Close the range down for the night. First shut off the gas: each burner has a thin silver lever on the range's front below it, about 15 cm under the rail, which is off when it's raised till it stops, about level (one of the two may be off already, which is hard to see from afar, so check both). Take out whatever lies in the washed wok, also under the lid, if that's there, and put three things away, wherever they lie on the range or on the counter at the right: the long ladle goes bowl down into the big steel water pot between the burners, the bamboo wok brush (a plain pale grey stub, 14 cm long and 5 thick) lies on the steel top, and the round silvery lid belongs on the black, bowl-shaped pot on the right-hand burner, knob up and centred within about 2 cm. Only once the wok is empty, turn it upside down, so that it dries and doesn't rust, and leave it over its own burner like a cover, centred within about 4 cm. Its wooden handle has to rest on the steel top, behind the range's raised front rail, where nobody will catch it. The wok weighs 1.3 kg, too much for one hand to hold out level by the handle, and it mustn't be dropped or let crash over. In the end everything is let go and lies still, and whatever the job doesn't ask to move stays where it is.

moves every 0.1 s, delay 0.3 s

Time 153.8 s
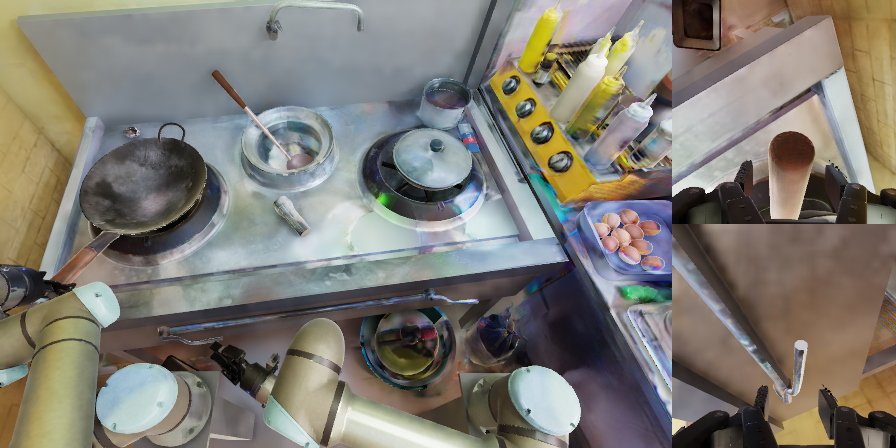C559 R419766309414500551480591465044 L348696330481587545411465530062

L498508505
L499505503
L499503502500500500460
L499501501500500500460
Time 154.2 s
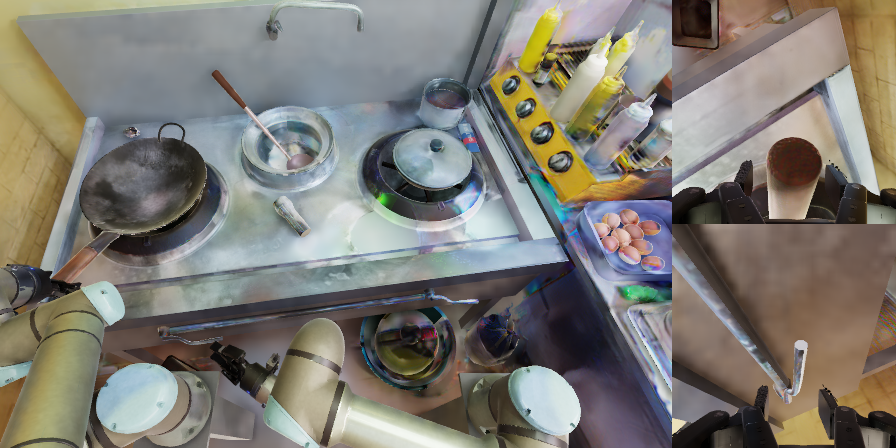C559 R419766309414500551480591465044 L347701332481587545411465530062

L500500501500500500460
L500500501500500500460
L500499501500500500465
L500499501500500500465
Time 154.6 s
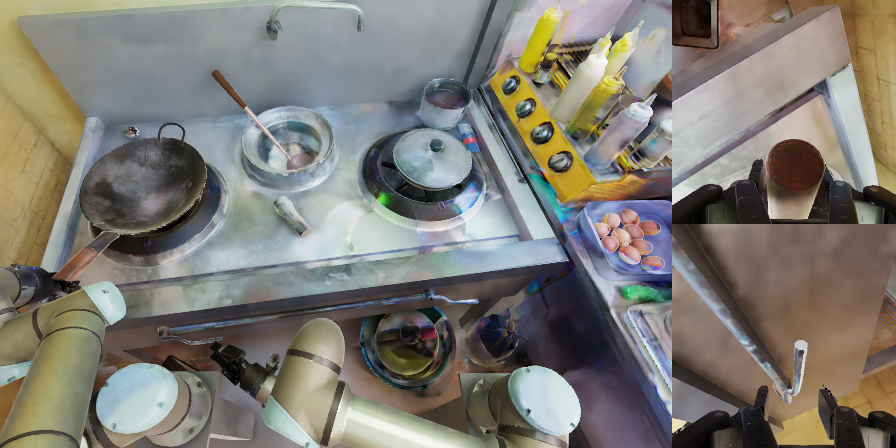C559 R419766309414500551480591465044 L346702333481588544411465530040

L500499500500500500465
hold
L500493499
L500487498500502500490
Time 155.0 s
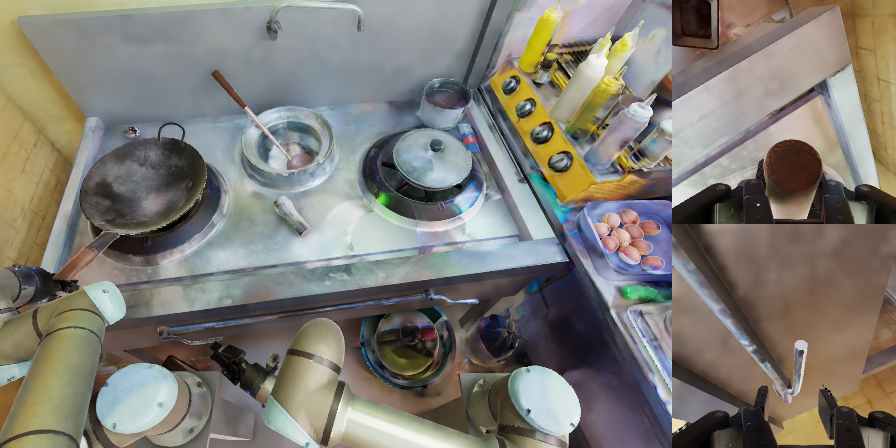C559 R419766309414500551480591465044 L346702333481588544411466530036

L499483497
L499483496500502500490
L500483497499501499490
L500482496499502499490
L499483497
